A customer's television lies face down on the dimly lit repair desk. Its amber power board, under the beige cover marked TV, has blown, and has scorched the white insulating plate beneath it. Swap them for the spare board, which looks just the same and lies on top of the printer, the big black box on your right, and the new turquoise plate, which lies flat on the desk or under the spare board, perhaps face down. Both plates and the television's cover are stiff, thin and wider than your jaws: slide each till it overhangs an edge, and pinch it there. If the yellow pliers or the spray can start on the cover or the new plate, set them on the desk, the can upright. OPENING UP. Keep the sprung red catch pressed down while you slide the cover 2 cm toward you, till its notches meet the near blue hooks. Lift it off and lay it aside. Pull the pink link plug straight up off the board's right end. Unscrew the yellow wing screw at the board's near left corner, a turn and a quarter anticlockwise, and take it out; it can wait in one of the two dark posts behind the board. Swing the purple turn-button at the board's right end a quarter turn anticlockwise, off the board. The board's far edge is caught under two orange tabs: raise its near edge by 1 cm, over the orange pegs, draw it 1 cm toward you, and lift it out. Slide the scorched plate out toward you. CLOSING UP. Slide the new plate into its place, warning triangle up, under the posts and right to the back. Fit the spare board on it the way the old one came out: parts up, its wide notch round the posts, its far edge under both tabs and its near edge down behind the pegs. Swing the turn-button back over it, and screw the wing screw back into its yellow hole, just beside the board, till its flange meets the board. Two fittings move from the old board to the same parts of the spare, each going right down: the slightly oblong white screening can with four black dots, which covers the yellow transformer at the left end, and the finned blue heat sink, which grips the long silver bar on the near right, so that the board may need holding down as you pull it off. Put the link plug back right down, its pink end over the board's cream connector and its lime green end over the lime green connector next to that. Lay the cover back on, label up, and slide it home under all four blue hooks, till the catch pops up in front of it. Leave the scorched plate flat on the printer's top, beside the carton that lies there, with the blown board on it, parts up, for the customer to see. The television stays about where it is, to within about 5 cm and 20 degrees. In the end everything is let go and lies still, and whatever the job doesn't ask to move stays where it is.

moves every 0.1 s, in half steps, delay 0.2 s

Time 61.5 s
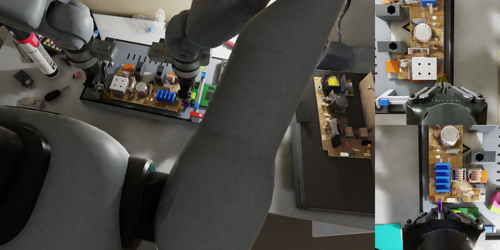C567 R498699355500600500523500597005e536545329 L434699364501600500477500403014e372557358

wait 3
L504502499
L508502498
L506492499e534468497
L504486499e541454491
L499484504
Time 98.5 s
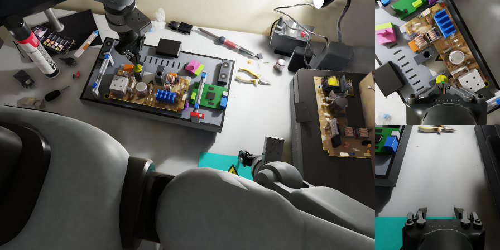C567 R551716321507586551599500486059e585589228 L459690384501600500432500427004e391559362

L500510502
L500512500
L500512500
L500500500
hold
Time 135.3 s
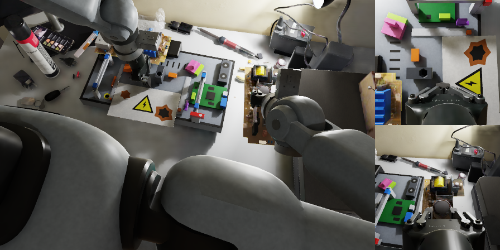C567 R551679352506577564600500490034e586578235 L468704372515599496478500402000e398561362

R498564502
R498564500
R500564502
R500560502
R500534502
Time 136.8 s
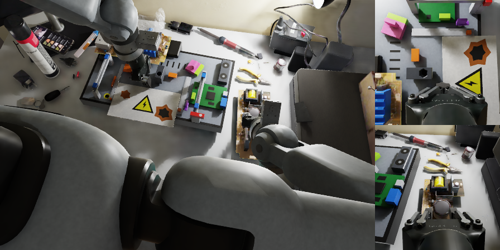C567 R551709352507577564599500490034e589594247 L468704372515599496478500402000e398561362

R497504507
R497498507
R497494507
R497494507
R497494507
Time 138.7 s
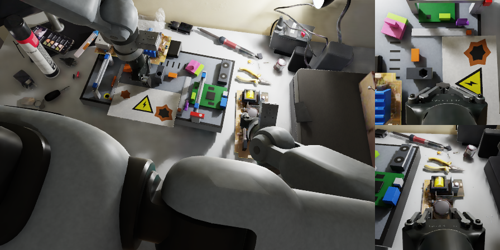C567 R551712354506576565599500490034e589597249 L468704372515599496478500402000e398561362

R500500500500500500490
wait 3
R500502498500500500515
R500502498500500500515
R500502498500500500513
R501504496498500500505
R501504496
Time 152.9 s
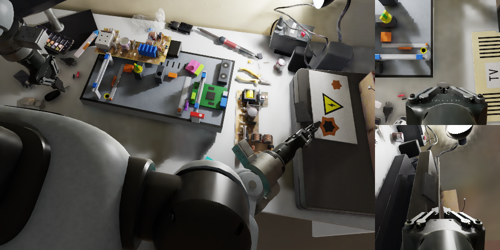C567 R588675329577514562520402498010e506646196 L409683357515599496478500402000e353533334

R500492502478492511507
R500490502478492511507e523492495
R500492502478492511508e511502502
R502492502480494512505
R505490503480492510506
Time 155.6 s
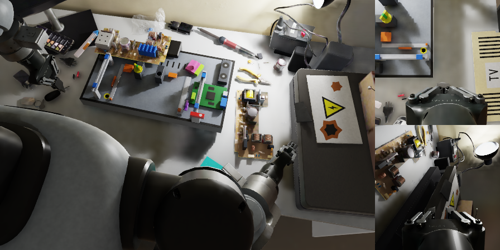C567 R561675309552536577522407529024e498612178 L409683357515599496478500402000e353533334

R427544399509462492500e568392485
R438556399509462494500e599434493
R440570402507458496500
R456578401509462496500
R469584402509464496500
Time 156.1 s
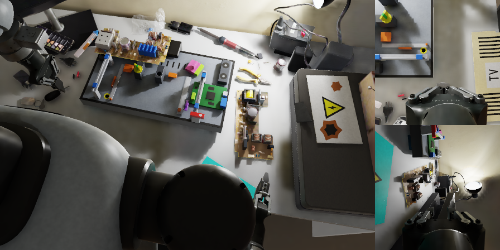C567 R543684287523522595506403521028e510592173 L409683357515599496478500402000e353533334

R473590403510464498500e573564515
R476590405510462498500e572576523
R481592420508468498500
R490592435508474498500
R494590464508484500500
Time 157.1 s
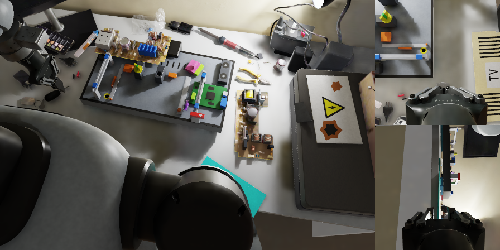C567 R535716263486505599499400505028e526623184 L409683357515599496478500402000e353533334

R502502500
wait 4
R499502516
R496502531
R495498536
R499498523
R500498518
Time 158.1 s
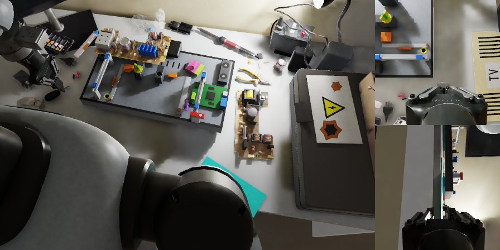C567 R534717267486507599500400507028e526623184 L409683357515599496478500402000e353533334

R500500520
R498498521
R500498518
R501498516
R501498516
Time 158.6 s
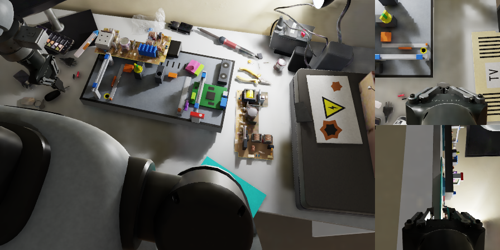C567 R534717271486507599500400507028e527624184 L409683357515599496478500402000e353533334

R501500516
R501498514
R502498510
R501498504e490506500
hold
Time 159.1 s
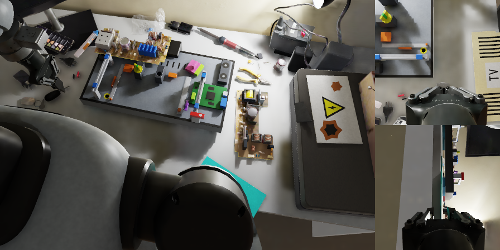C567 R533717273486506599500400506028e526624184 L409683357515599496478500402000e353533334

hold
hold
hold
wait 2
R500500500502500498472
R500500500502500500472
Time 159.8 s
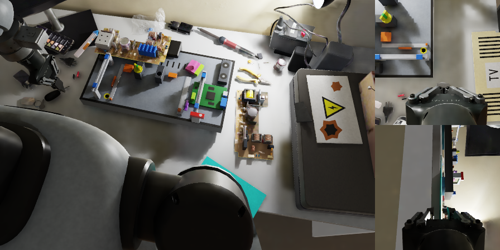C567 R534717273486506599499400506028e525625184 L409683357515599496478500402000e353533334

R500500500500500500482
R500504500
R500506498
R499506496
R499506496
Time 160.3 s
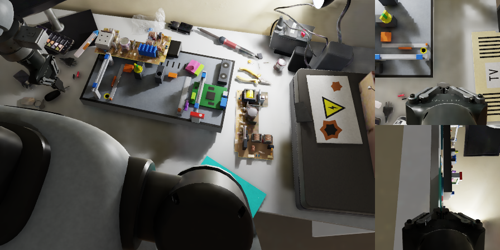C567 R534716274486505599499400505003e525623184 L409683357515599496478500402000e353533334

R499506496
R500506498
R500504498
R499504496
R499504496
R500504498
R500504498
R500486502
R501466506
R497432523502496500497
R495408542506494501498
R490388557511494502498
R486386560511492502498
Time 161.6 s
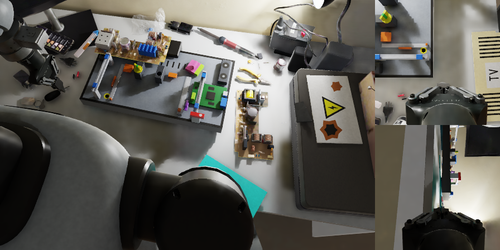C567 R533705278484506599499400506003e527615181 L409683357515599496478500402000e353533334

R476398562509490502498
R469410566509490502498
R456434564509490502498
R452456561507488503498
R454470555506490501498
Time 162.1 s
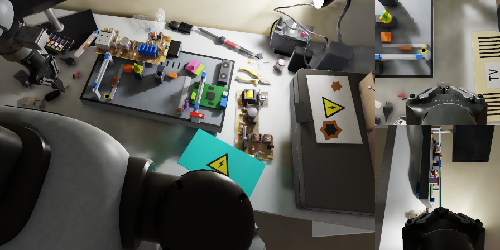C567 R527688293477503597499400503003e530606179 L409683357515599496478500402000e353533334

R450476554506490501498
R444482555505490503498
R443482557505490503498
R441480558505488503498
R441480558505488503498e520530518
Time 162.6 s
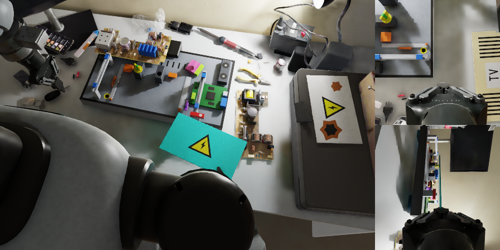C567 R514686305469503595499400503003e532610181 L409683357515599496478500402000e353533334

R441480560504488501498
R463482537504494501498
R463480537507494503498
R452488545505492503498
R443482557505490503498
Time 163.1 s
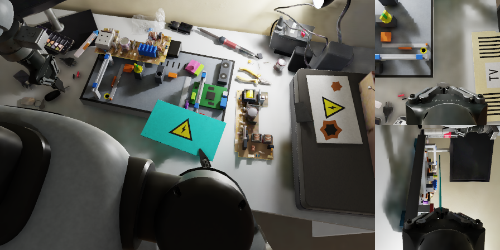C567 R505686314463503593499400503003e534616184 L409683357515599496478500402000e353533334

R463480537505492503498
R463480537505492503498
R452486545504492501498
R442480555507490503498
R443480557505490503498
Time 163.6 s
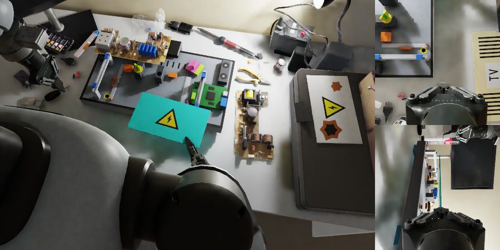C567 R494686325456503590498400503003e535625188 L409683357515599496478500402000e353533334

R443482557505488503498
R442478555505490503498e506550540
R464482534505494503498
R471494527505496503498
R473508526
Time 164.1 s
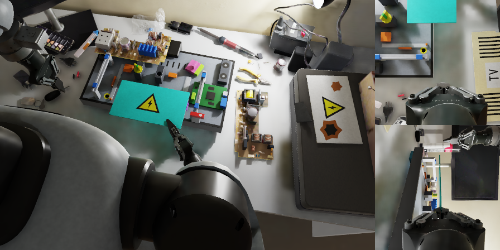C567 R482685337449502586499400502003e534637196 L409683357515599496478500402000e353533334

R471510529
R483502518
R492504510
R493510506
R493510506
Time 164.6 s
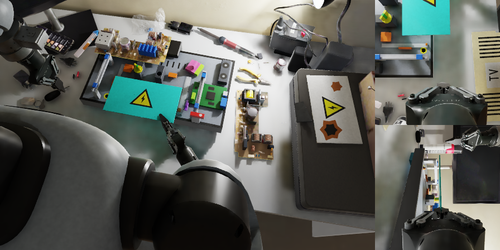C567 R478689341449502586499400502003e533642199 L409683357515599496478500402000e353533334

R495504505
R495500505
R495500505502502502498
R495500505
R495500503
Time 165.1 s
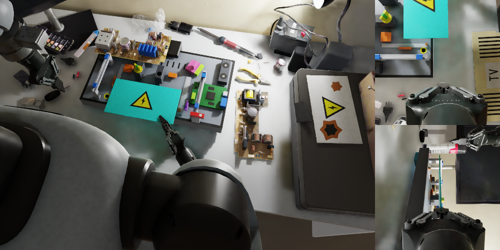C567 R477694342450503586499400502003e532644201 L409683357515599496478500402000e353533334

R497498505
R497492503
R497488503
R496488501
R497486503
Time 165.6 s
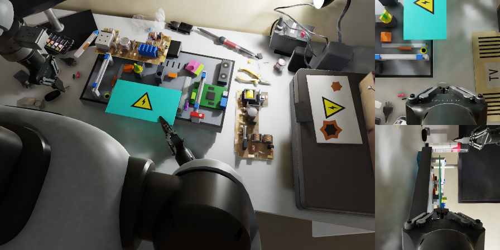C567 R477696343450503586499400502003e531645202 L409683357515599496478500402000e353533334

R495486503
R495486503
R496490501
R498494500
hold
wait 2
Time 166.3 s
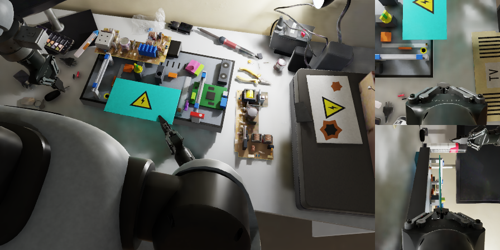C567 R477694343450501586499400501003e531646202 L409683357515599496478500402000e353533334

hold
R500512502502502500498
R500524502
R500524500
R500522500
R500520502
R500522502
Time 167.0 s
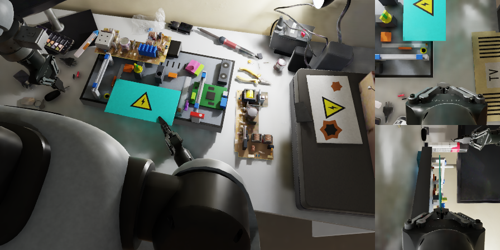C567 R476698343450500587499400500003e530647203 L409683357515599496478500402000e353533334

R502516500
R502510500
R502506500
R500508500
R500512500
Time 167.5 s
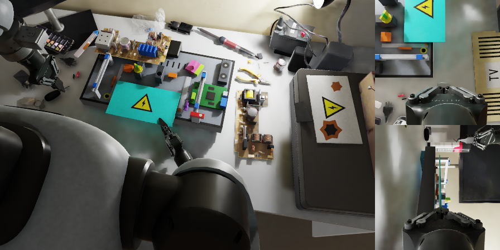C567 R476700343450500587499400500003e529649204 L409683357515599496478500402000e353533334

R500514500
R502514500
R502510500
R502508500
hold
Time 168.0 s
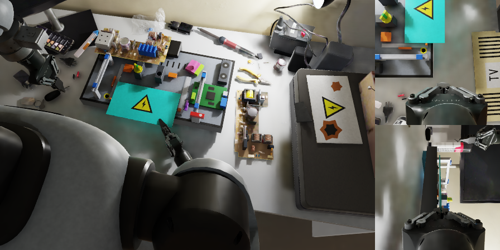C567 R477702344450500587499400500003e529649205 L409683357515599496478500402000e353533334

hold
hold
hold
R500500500500502502520
R500500500500502502520
R500502498500500500516
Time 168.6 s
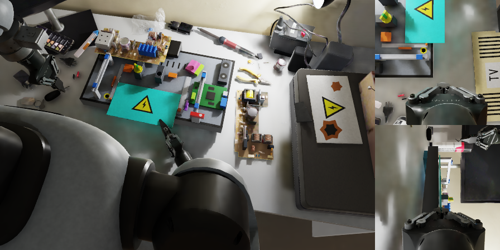C567 R476702344451500587500400500011e529650205 L409683357515599496478500402000e353533334

R502502498500500500505
hold
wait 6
R513502477 L543502483502500500500
R527502453 L587506465
R536506439 L610506448
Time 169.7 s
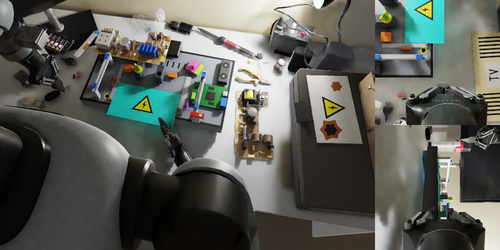C567 R478702340451499587500400499021e530647203 L414683355516599498479501402000e357534337

R536504439 L606508451
R543456460488500501500 L607508453
R552410483476500503500 L607510453e607504543
R551390501478506511500 L604522459e623508541
R550414504477512517500 L600536471
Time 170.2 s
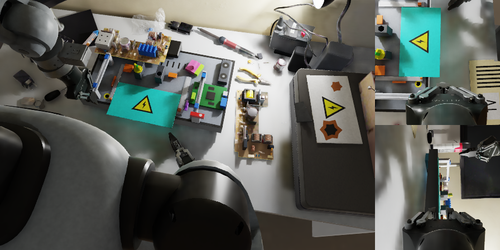C567 R488696330452507587502400510021e535636196 L439685344516599497479500402000e372539348

R552456505471520527500e508446472 L595548478
R557478510470528531500e495462478 L592554480
R558490512470530533500 L558552492
R558490514470532533500 L525546501
R560490514470532533500 L506544509
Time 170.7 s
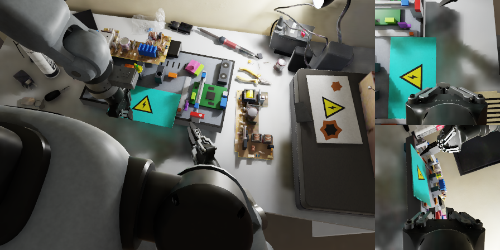C567 R504686333469523592535412533021e538621188 L460697338516599497478500402000e396548357

R558488514470530533500 L503544505
R561488516470530533500 L501526504
R561484516470532533500 L500508502
R559486516470532533500 Le493508504
R559484516470530533500 Le493508504
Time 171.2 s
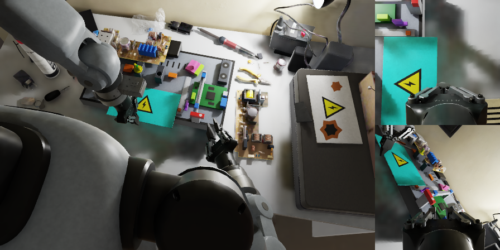C567 R518686335484541590567437540021e536619186 L461703339515599497478500402000e400555360

R559486520474532532500
R562488522474534532500
R559502520476536532508
R562510524479538527508
R560528522479542527516
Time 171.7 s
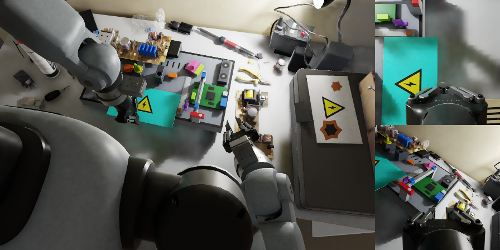C567 R535688338496563577594475525025e538627191 L461703339516599497478501402000e399555360

R560536522481544527512
R556544523483546526518
R560562512474544524513e668436577
R540548504481528514508e602462558
R523522503491512504500e547482531
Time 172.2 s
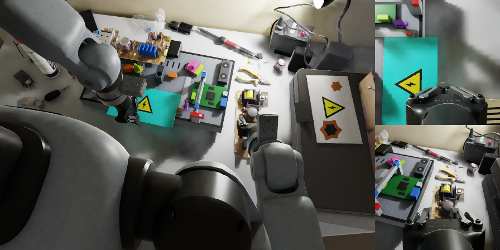C567 R547696343505574567600499493047e548631200 L461703339516599497478501402000e399555360

R504504501
hold
hold
hold
hold
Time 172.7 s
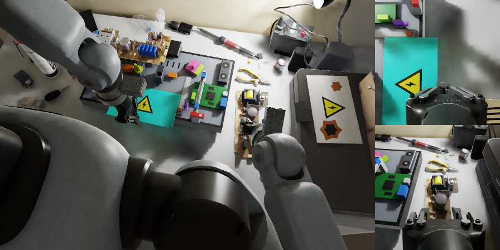C567 R550699343508577563599500488049e558628206 L461703339516599497478501402000e399555360

L501500506
L502500510
L502500512
L502500508
L500500508
L500500510
L501500514
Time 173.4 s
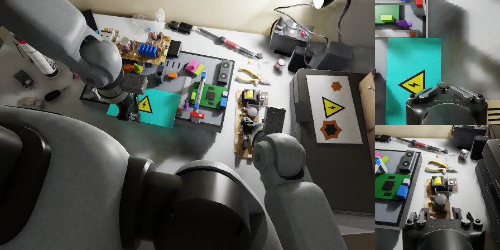C567 R550699343508577564599500488049e558628206 L462703341516599497478501402000e399555360

L500500510
L500500510
L500500510
L503500514
L502500510
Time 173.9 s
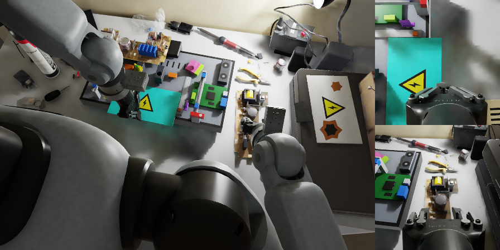C567 R550699343507577564599500488049e558628206 L462703344516599497478501402000e399555360

L500500510
L500500510
L503500514
L502500510
L502500510
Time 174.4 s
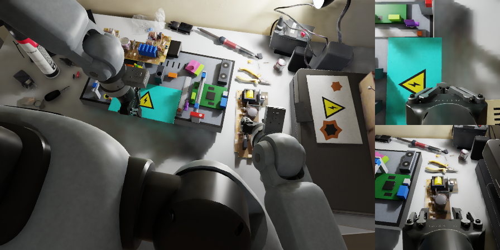C567 R550699343507577564599500488049e558628206 L463703346516599497478501402000e399555360

L502500510
L503500514
L502500508
L502500508
L502500510
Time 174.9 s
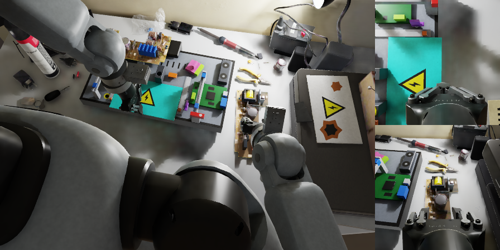C567 R550699343507577564599500488049e558628206 L463703348516599497478501402000e399555360

L503500514
L502500510
L502500508
L502500510
L505500513
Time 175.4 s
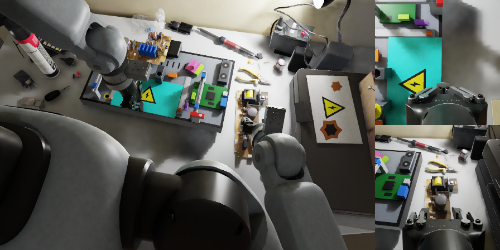C567 R550699343507577564599500488049e558628206 L463703350516599497478501402000e399555360

L504500509
L502500508
L502500508
L502500512
L502500510e494504501
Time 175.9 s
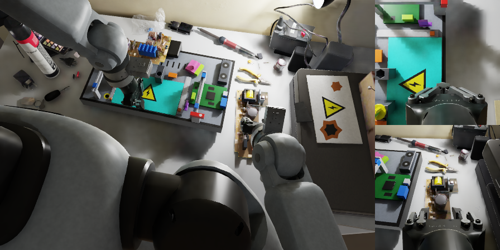C567 R550699343507577564599500488049e558628206 L464703353516599497478500402000e399555360

L502500510e494506501
L502500508
L502500512
L502500508
L502500510
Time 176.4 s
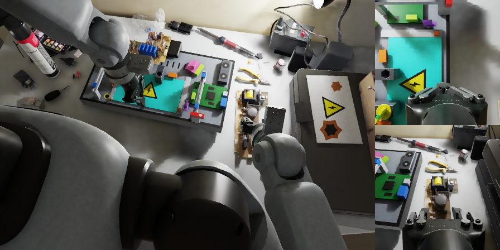C567 R550699343507577564599500488049e558628206 L465703355516599497478501402000e399556360

L502500510
L503502514
L502502510
L502502510
L500500500500500500500
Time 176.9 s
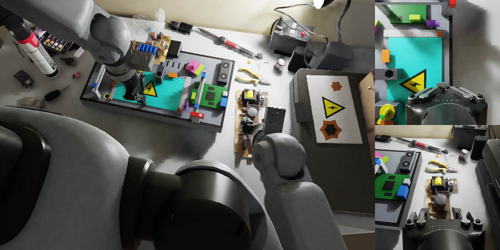C567 R550699343507577564599500488049e558628207 L465703356515599496478500402000e399556360

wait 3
R501518514
R504534528
R507542531500498498500e545494548
R508536527e553480548
R506532519
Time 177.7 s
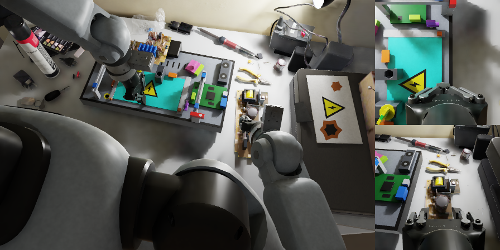C567 R550703348507576565599501488049e561629210 L465703356516599496478499402000e399556360

R504520509
R504516509e530478526
R502516512e540470532
R506516507
R503514505
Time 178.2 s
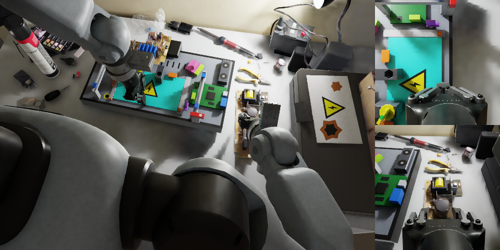C567 R550708351507576564599500489049e569626218 L465703356515599496478499402000e399556360

R504514507e523482524
R502512508e529476529
R505514505498498498500
R501512504
R502506502
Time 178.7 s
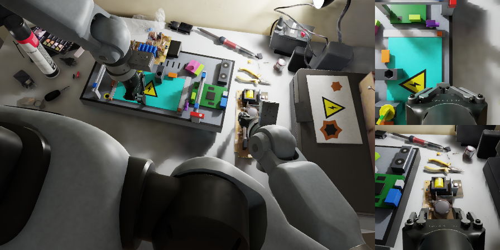C567 R551711353507577564599500489049e574622224 L465703356515599496478499402000e399556360

Re508490507
Re508490507
hold
hold
hold
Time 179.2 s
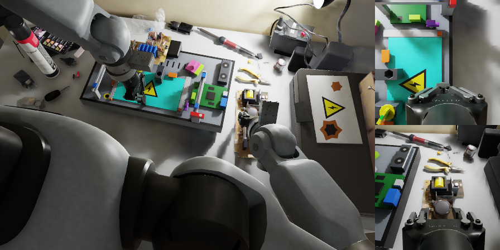C567 R551711353506577564599500490049e575621225 L465703356515599496478499402000e399556360

hold
R500502500500500500460
R500500502500500500460
R500500500500500500461
R500500500500500500467
R500500500500500500467
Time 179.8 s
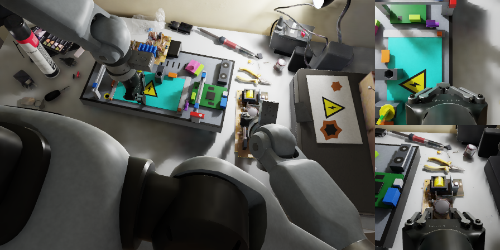C567 R551712353507577564599500490034e576621225 L465703356515599496478499402000e399555360

R500500500500500500467
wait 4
R500470500 L498480492
R500440500 L497460484
R500394508 L470426474
R498370509e539396510 L440406470
R492364510505494497490e527408500 L415416477
